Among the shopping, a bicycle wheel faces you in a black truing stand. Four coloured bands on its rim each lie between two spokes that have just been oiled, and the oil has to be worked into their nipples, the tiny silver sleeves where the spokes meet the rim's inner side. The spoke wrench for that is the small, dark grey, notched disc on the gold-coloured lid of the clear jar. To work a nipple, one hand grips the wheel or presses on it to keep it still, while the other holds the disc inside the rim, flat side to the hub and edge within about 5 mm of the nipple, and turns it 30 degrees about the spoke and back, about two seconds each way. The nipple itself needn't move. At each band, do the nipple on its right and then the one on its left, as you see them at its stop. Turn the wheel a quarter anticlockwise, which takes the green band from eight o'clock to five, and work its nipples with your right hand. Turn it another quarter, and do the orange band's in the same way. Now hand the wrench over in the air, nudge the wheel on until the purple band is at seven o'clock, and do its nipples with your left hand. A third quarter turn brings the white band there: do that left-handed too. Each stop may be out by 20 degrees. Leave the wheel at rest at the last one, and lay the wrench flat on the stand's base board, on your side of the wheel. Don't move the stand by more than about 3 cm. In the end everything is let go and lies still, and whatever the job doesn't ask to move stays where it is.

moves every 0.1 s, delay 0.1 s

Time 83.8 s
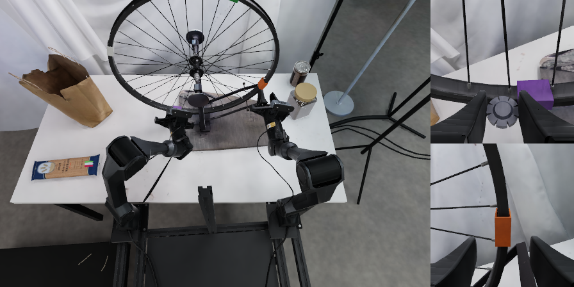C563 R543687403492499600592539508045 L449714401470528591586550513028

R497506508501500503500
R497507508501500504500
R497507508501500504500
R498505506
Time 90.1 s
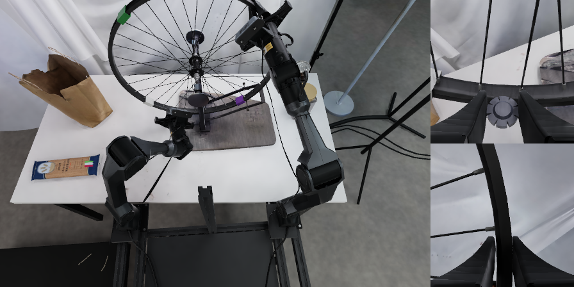C563 R519603413471484594559419504013 L449714401470528591586550513028

R457473496502499477500
R473484497501500486500
R488493498500500493500
hold
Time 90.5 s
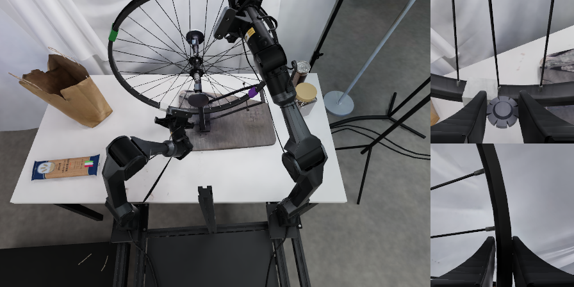C563 R508597412466487593542409503013 L449714401470528591586550513028

R502500500
R503500500
R503500500
R503501500
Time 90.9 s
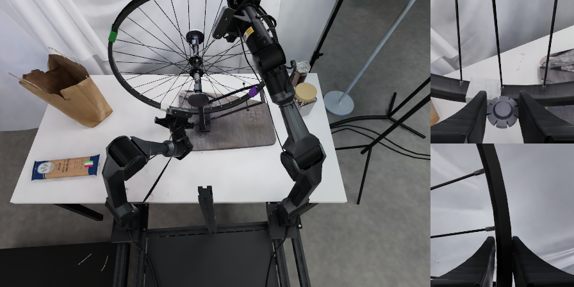C563 R508596412466488593542409503013 L449714401470528591586550513028

R503501500
R503500500
R502500500
R502500500
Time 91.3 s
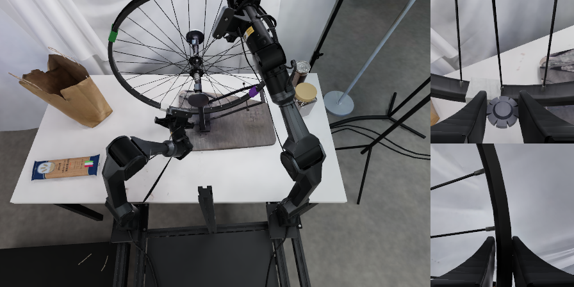C563 R508597412466488593542409504013 L449714401470528591586550513028

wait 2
L498501505
L495502510501499501490
L495503512
L495503513501499501490
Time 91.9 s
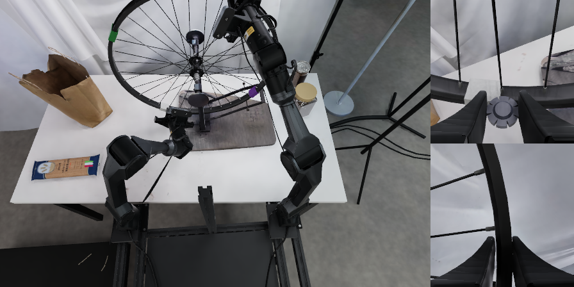C563 R508597412466488593542409504013 L448714403469527591585551514028

L497502510
L499501507
L500500504
L501500502
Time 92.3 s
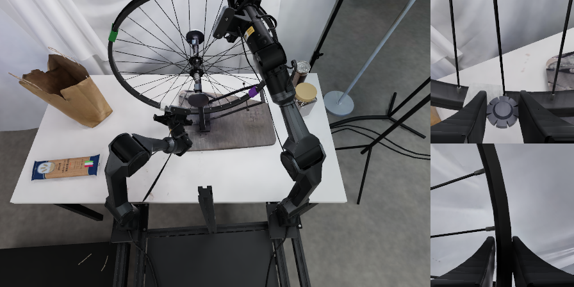C563 R508597412466488593542409504013 L447715406468527591585551515028

L501500501500502500490
L501500501499503500490
L501500501497505500490
L500500500496507500490
